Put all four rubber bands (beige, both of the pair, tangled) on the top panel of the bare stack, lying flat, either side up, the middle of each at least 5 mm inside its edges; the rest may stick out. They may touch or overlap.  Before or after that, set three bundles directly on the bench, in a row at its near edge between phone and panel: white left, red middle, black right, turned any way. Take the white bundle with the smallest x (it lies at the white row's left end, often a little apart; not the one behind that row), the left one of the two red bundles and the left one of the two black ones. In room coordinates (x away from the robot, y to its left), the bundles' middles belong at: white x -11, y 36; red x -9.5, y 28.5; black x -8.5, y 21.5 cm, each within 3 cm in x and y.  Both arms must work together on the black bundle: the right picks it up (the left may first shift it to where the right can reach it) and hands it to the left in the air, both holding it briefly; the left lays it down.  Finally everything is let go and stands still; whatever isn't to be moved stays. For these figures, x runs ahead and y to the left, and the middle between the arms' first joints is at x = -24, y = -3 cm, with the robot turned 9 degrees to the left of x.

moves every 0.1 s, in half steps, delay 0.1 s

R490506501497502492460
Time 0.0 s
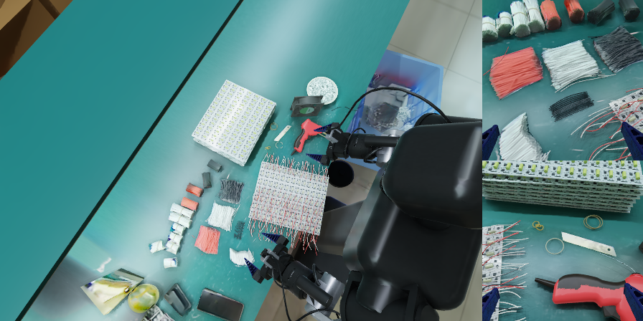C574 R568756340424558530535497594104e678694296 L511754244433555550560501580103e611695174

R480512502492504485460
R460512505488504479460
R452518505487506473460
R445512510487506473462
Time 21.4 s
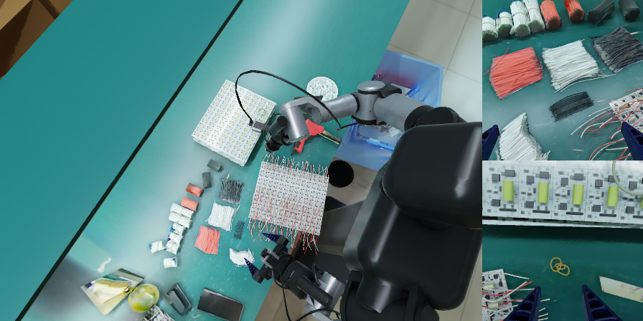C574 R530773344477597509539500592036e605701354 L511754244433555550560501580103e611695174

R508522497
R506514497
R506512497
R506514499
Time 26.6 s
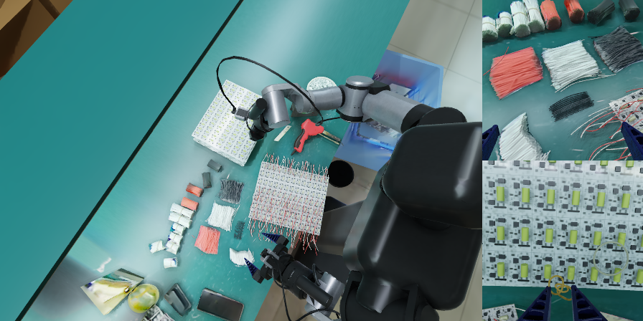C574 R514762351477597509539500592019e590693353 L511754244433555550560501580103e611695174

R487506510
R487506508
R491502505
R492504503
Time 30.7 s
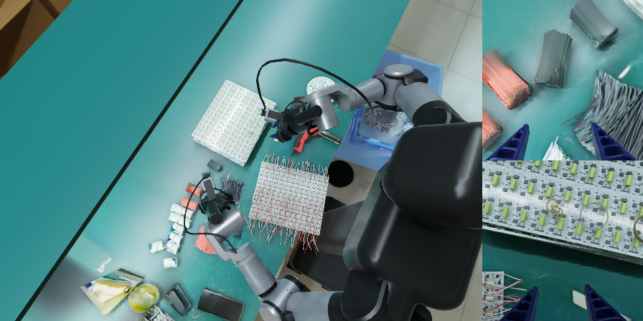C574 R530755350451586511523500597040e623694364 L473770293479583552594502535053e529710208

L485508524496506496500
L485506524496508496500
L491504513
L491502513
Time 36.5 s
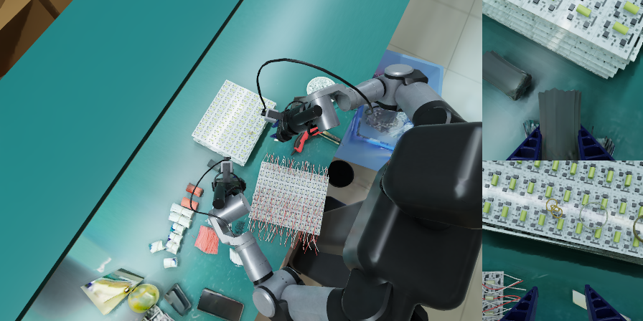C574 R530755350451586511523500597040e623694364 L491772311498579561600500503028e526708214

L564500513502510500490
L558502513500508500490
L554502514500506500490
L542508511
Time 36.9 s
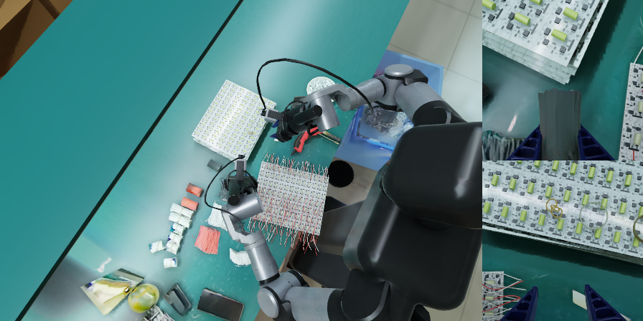C574 R530755350451586511523500597040e623694364 L503772313501579561600500497028e530711213

L529514509502504500490
L519522508
L515526506
L508518503
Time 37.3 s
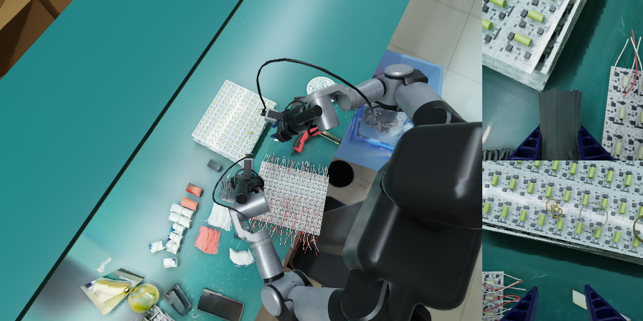C574 R530755350451586511523500597040e623694364 L508775314503579562600500495028e532713213

L504516502
L502518502
L504518502
L502510502e492496501
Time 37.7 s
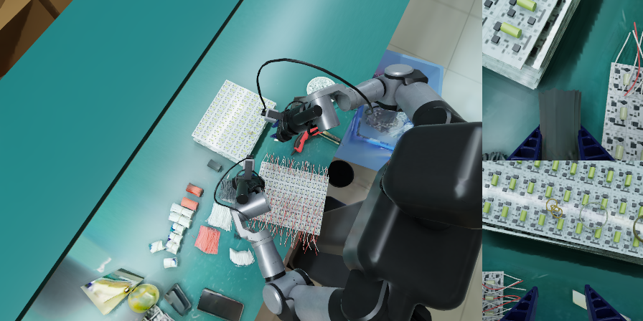C574 R530755350451586511523500597040e623694364 L509779315503579562600500495028e534713214

L502508502e490494501
L498510502
L500510502
L500510504
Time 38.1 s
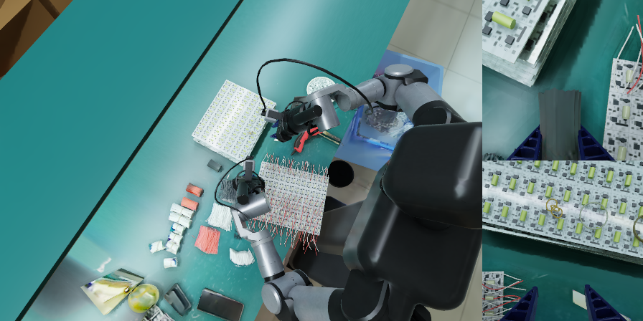C574 R530755350451586511523500597040e623694364 L509781314502579561600500495028e533713214

L503508506
L502504504
L500500504
L502498504
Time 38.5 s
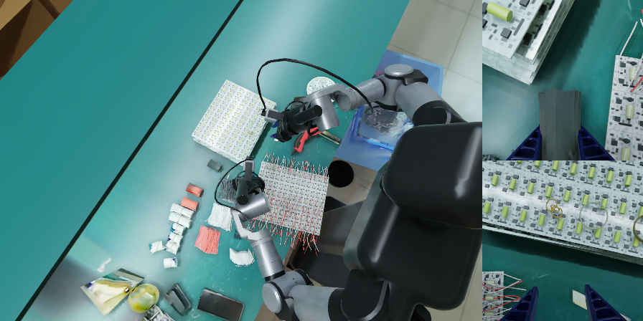C574 R530755350451586511523500597040e623694364 L509783314503579561600500495028e533713214

L502498504
L502498504
L500498504
L500498504
hold
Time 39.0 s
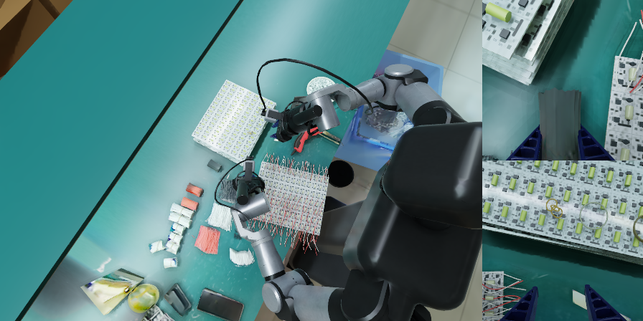C574 R530755350451586511523500597040e623694364 L509783315503579561600500495028e533713214

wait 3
L500500500500502500517
L500500500500502500517
L498500500500500500513
hold
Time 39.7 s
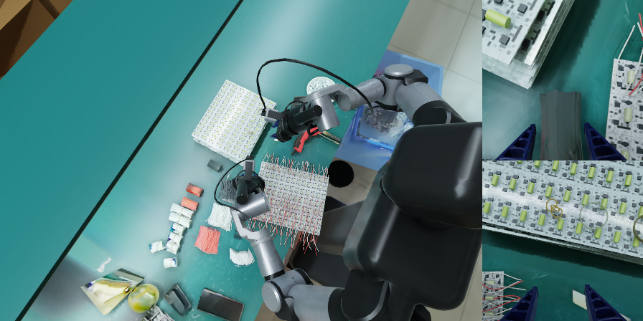C574 R530755350451586511523500597040e623694364 L510783315503579562600500495043e533713214

hold
hold
hold
R492504479500498498540 L500478486
R483508460499494494540 L499456474500500498500
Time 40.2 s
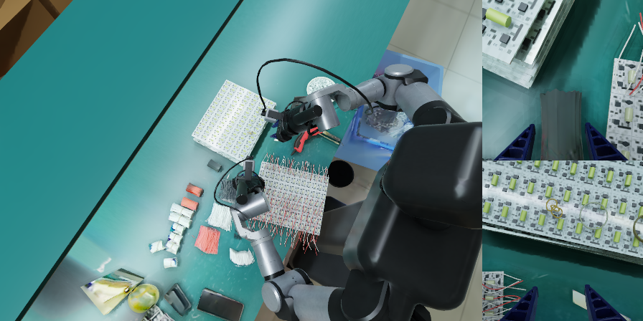C574 R530755350451587511522500597047e622694363 L510782315503579562600500495043e533713214

R480510452499492494525 L500444464499496488511
R481510458500494496507 L503442459496492480511
R486508465 L500454466496494484506
R484508462500496496500 L502462468496494480500
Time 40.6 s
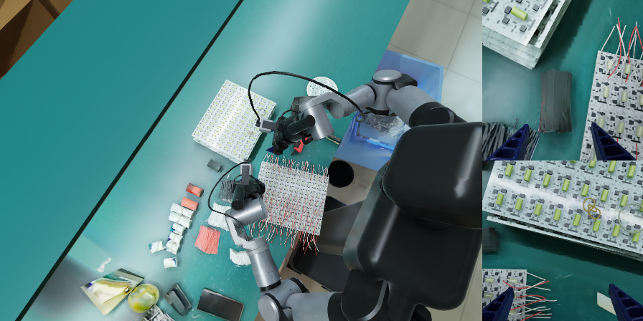C574 R527757341454588508518500598080e615697360 L510771307509580560600490498054e530710207

R480512450501492494500 L505462459495490470500
R475512444501492494500 L499462460494488468500
R478512446499492494500 L500468464492488469500
R478510448499492494500 L500472464492488469500
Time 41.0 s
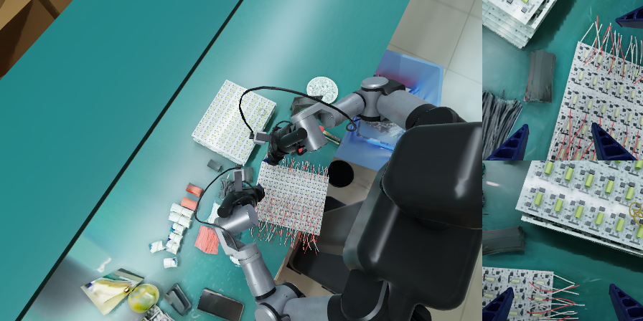C574 R523760330457590506513500599080e606700356 L512764300523578558595469505054e526708204

R478512448499492494500 L500472464492488469500
R479514454499494494500 L502472462492488467500
R484516464502496496500 L502470462494488466500
R485516474502496498500 L500472462492486469500
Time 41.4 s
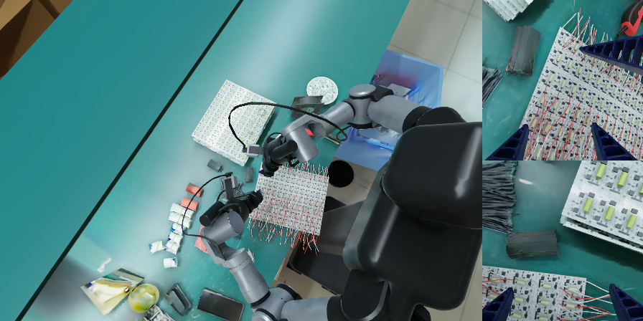C574 R518762320460592503509501600080e598702350 L514757292537574556583446515054e524705202

R487518477500496496500 L500472464492488469500
R486518483 L502474466494490468500
R490518485 L501478470493490473500
R493514491 L499484478494492483500
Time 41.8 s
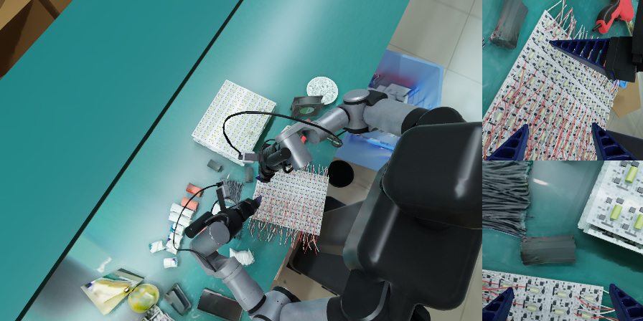C574 R516766316462592502507501600080e595703347 L515752285550566556567430524054e522703201

R493516493502498498500 L498488486497494488500
R491516495 L500492486499496490500
R492514497 L501494488499496490500
R494510499 L499496490497498494500e488486487
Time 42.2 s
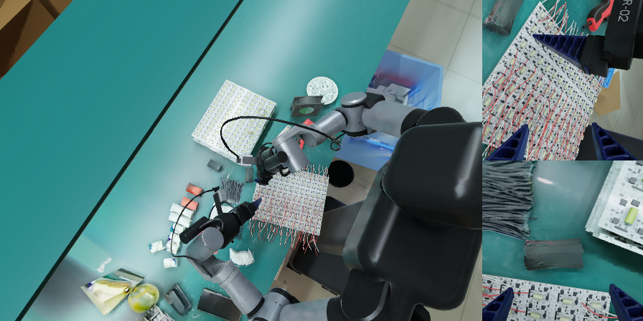C574 R515769314463593502506500600080e593703345 L515749282554563557559424528054e521702200

R496510498 L499500494e488484487
R496510498 L500502496
R496512498
R496512498
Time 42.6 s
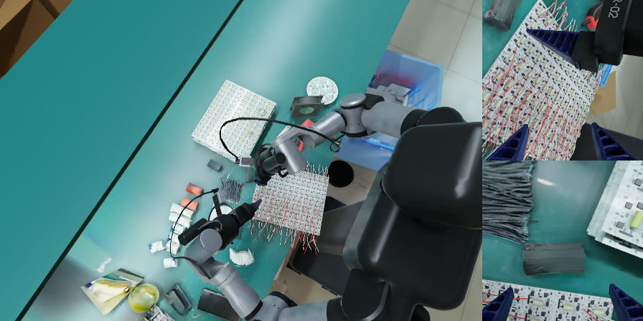C574 R514771314462593502506500600080e593704344 L515749281554562556557423529054e520701198

R498508498
R498504498
hold
hold
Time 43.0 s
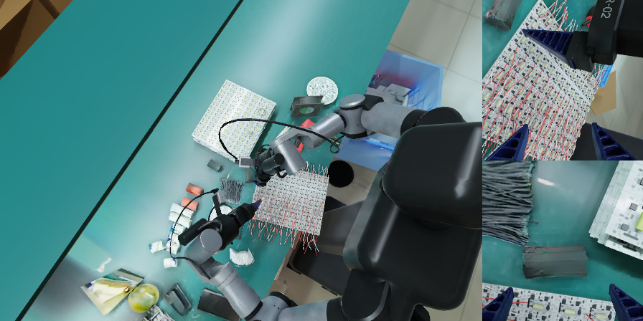C574 R513772314463593502506500600080e592704343 L515749281554562556557424529054e520701198

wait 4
R496512496
R491522493
R491528495
R490528499
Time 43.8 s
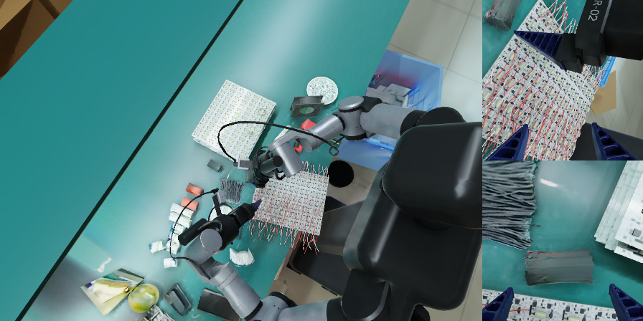C574 R512775313462593502506500600080e592704341 L515749281554562556557424529054e520701198

R494516501
R496514500
R492516501
R494518501
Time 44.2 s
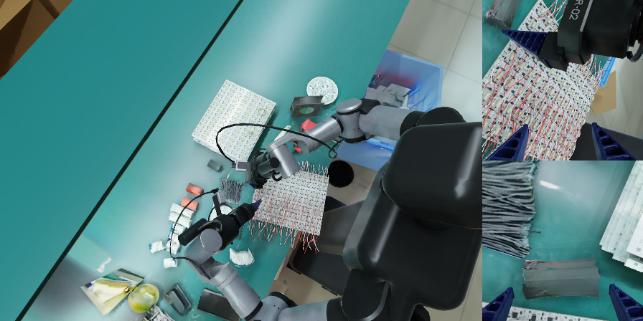C574 R510779312462593502506500600080e591705340 L515749281554562556557424529054e520701198

R496510500
R498508500
R496510500
R496512500
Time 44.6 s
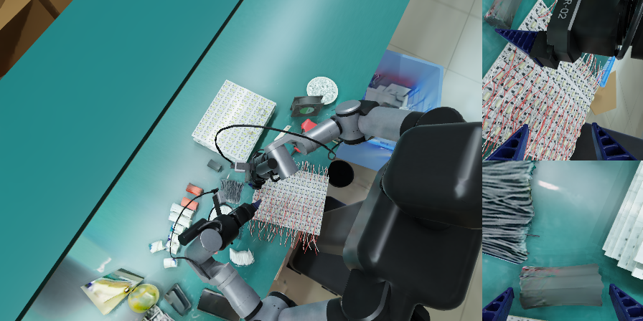C574 R509782312462593502506500600080e590705338 L515749281554562556557424529054e520701198

R496512502
R496510502
R498506500500500500460
R500502500500498500460
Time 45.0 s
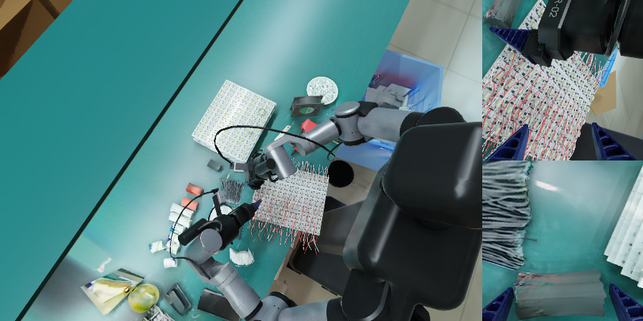C574 R509784313463593502506500600073e589705338 L515749281554562556557424529054e520701198

R500500500500498500460e497494506
R500500500500500500460
R500500500500500500460
R500500502500502500460
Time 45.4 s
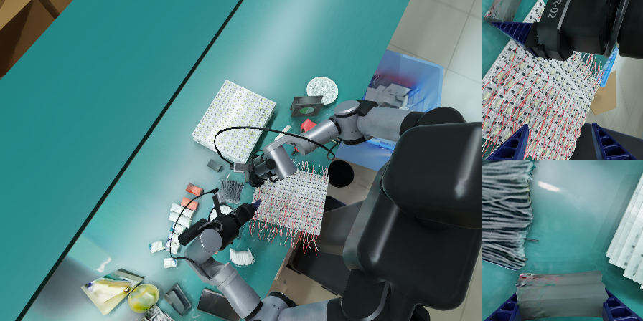C574 R508784313462593502505500600059e589705338 L515749281554562556557424529054e520701198

hold
hold
hold
hold
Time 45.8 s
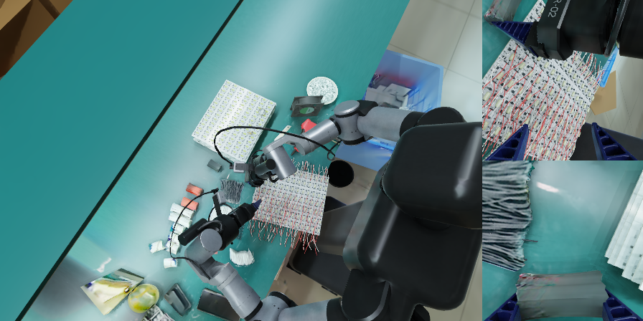C574 R508784313462593502505500600059e590705339 L515749281554562556557424529054e520701198

R507478491498496504490
R512454483497492510490
R514446466494484521490
R515448458493478529490
R519458452493474531490
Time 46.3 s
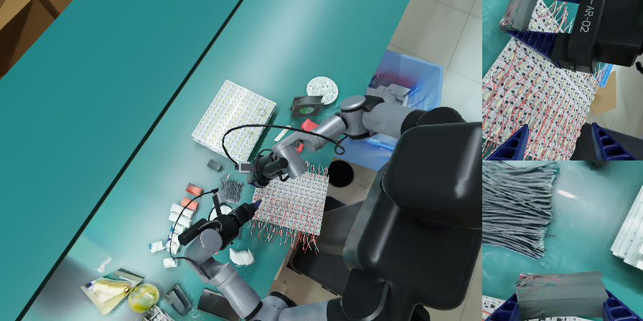C574 R510775309452588497497502600059e596705344 L515749281554562556557424529054e520701198

R518462450493474529490
R518464450493476529490
R519464452493476529490
R520466449493476529490
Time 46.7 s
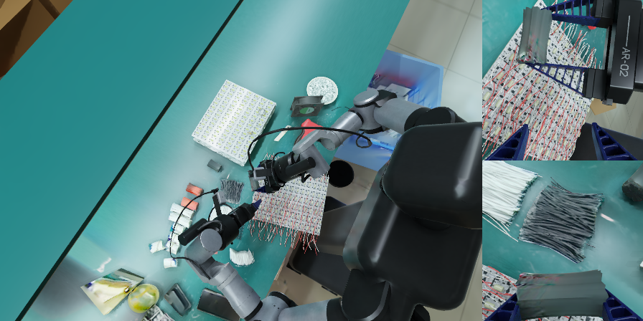C574 R513767299435574483479504598059e609707349 L515749281554562556557424529054e520701198

R519464452493476529490
R521466451491476527490
R519466456493478529490e551502504
R516474466494484521490e538504500
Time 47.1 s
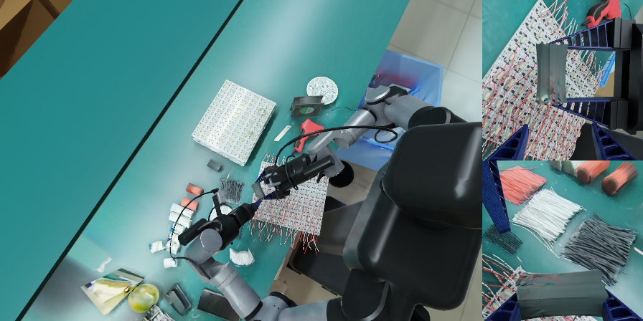C574 R516759290425558468461502592059e619706352 L515749281554562556557424529054e520701198

R513482474496488515490
R505490487499494508490
R504498496
R502498496
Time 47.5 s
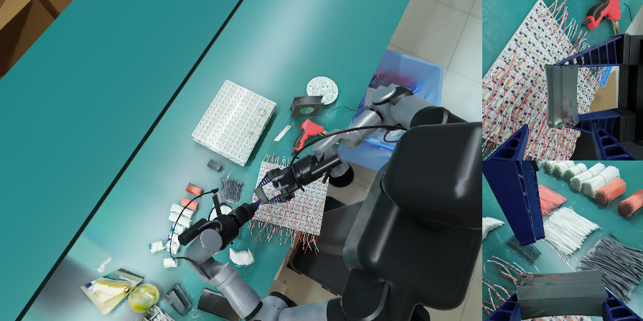C574 R518756286423550461455500589059e624707351 L515749281554562556557424529054e520701198

R502498496
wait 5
L505508507
L512516515
L518520518
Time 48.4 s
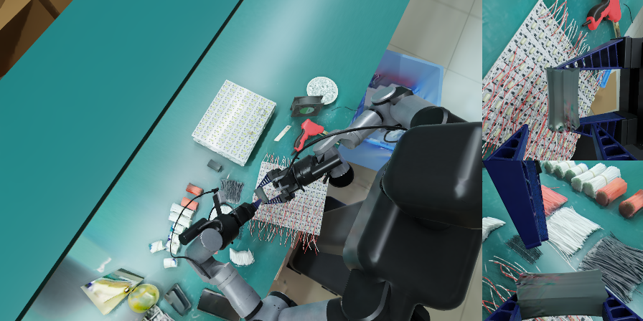C574 R518756285423550461455500589059e624707351 L515749282554562557558424529054e520701198

L518520518
L511512511
L509510509
L509512511
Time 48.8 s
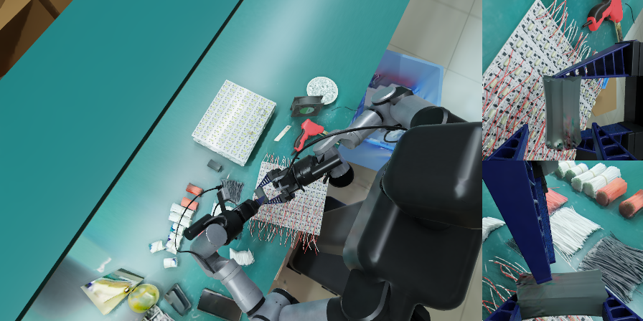C574 R518756285423550461455500589059e624707351 L518752285554562557558424529054e522703200

L511512511
L507508507
L505506506
L507508507
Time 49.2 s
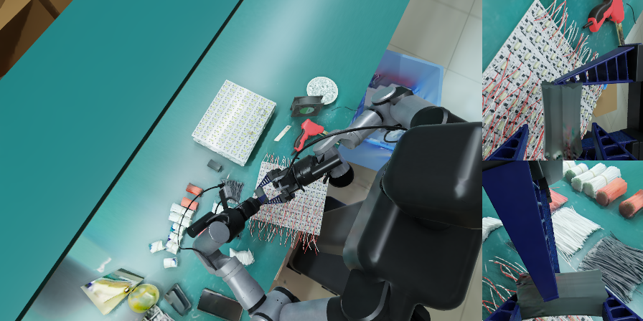C574 R518756285423550461455500589059e624707351 L520754286554562557558424529054e522704201

L507510507
L507510507
L507508507
L505506506500500500460
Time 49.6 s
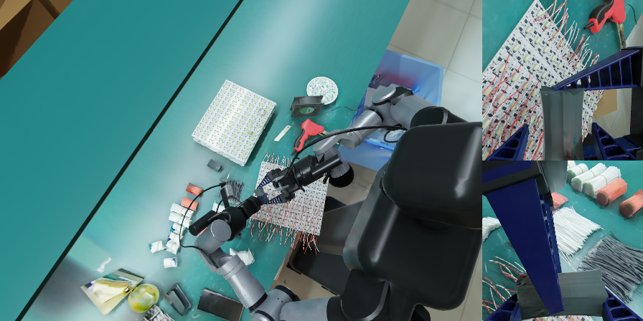C574 R518756285423550461455500589059e624707351 L521756288554562557557424529054e523704202

L502504502500500500460
L500502500500500500461
L500502500500500500473
L500502500500500500473
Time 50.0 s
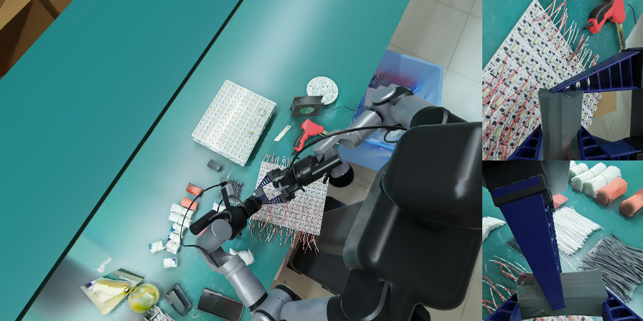C574 R518756285423550461455500589059e624707351 L521756288554562557557423529028e523705202

L500502500500500500473
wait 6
R500500500500500500522
R500500500500500500522
R500500500500500500518
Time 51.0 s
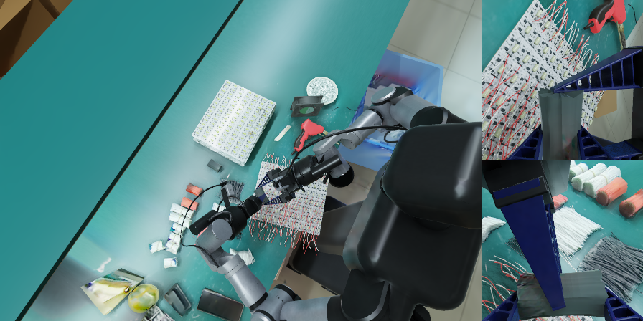C574 R518756285423550461455500589070e624707351 L521756288554562557557423529028e523705202

hold
hold
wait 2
R515490510 L485502490
R530478519 L469508477
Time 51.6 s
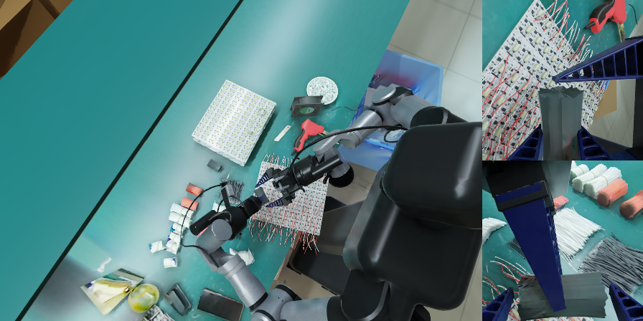C574 R519755286423550461455500589080e625706352 L521756288555562557557423529028e523705202

R536474518 L468512463495496507490
R536474516 L479512458491494511490
R530478515 L496514452488494517490
R523482511 L508516449484494522490
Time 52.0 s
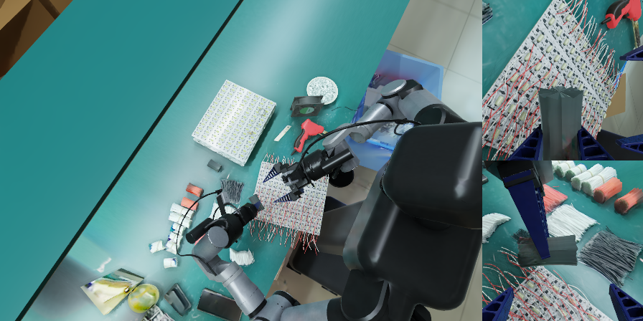C574 R526750289423550461455500589080e631702356 L516759280549567555561428534028e523703197

R521482510 L516514448486494522490
R521484512 L518514448486494522490
R521484512 L518516446485494524490
R521484512 L518514448485494524490
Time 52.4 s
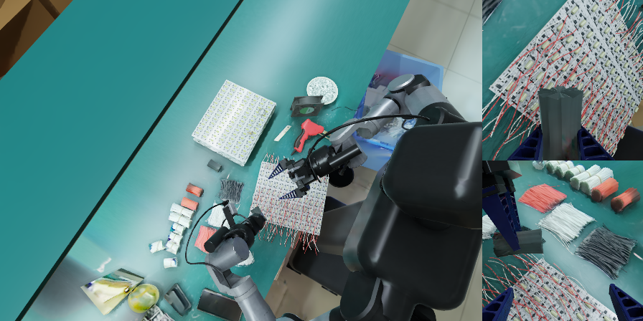C574 R530747292423550461455500589080e635698359 L518763269534580549569443545028e529702184

R521482510 L522514445484494522490
R521482510 L520514447486494522490
R513488505 L520514447486494522490
R502496500 L520514447484494522490
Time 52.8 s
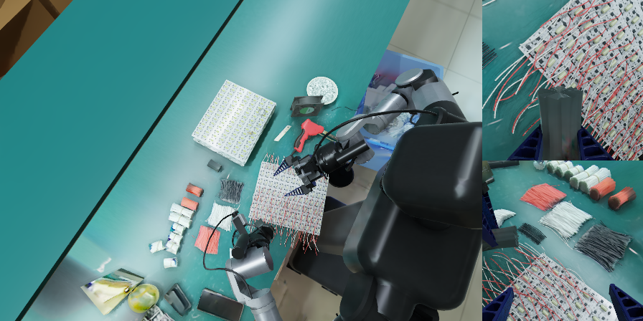C574 R534744294423550461455500589080e639695361 L522766258517590541574461555028e535700173

L520514447484494522490
L522514447484494520490
L522516447486494520490
L520518449486494520490
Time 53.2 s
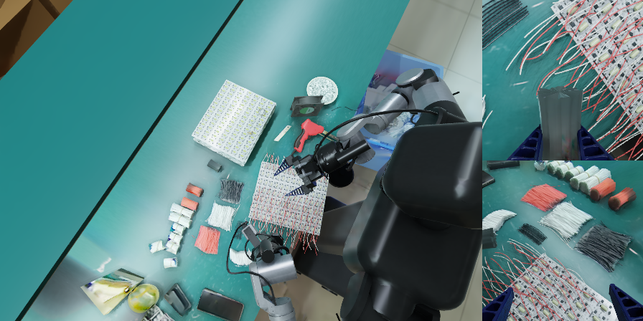C574 R535744294423550461455500589080e639695361 L525769247499595531576481562028e542698166

L518520460487496514490
L515518472493498509490
L510520479495496509490
L512522481495496507490e530510497
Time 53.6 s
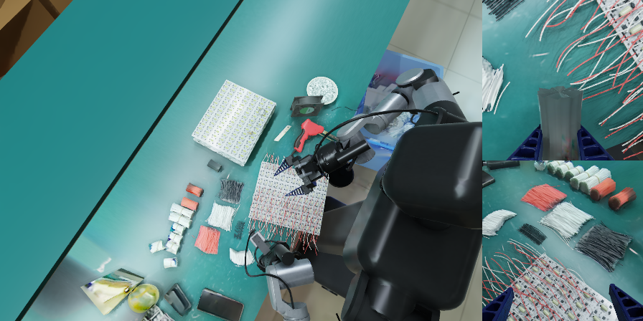C574 R535744294423550461455500589080e639695361 L527773239488597523575494565028e548698163

L510522485496498504490
L507524487496498504490
L503516492
L505514493
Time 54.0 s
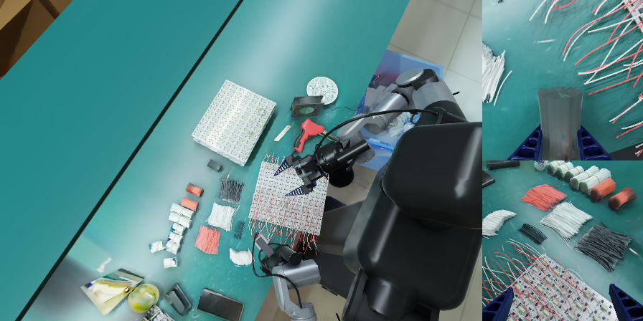C574 R535744294423550461455500589080e639695361 L529778237484597520575498566028e553699162

L501516494
L501518494498500502490
L500512496
L502510498
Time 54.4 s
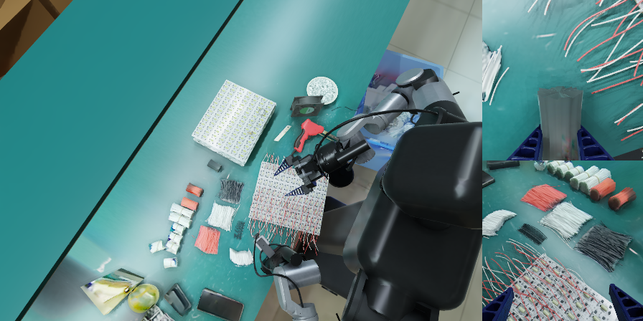C574 R535744294423550461455500589080e639695361 L529780236483597520575499567028e555700162

L500510498
L502512496
L502514496
L500510498
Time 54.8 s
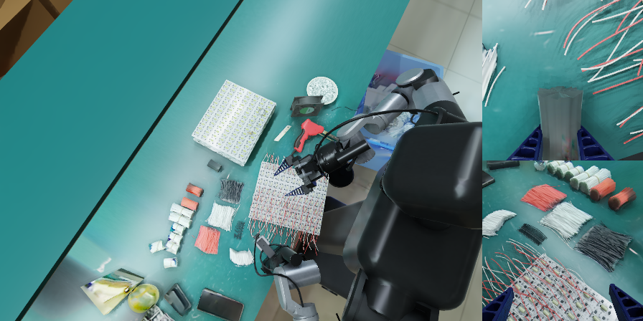C574 R535744294423550461455500589080e639695361 L529783236483596520575499567028e555700162

L500504498
hold
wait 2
L498500500498500500517
L498500500498500500517
